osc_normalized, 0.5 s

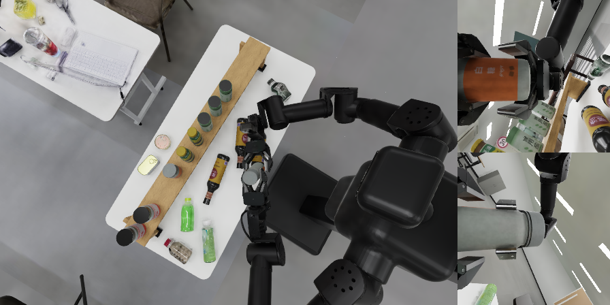R 324 73 238, -48 86 15, 75 50 -43, 77. L 340 83 277, 56 -82 9, 77 48 -42, 53. Camera 397 176 1124, 7 -12 -99, -86 -51 0

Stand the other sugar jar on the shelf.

[0.112, -0.193, -0.035, 0.004, 0.000, 0.001, -0.47, 0.050, 0.058, -0.005, 0.033, -0.006, 0.030, 0.39]
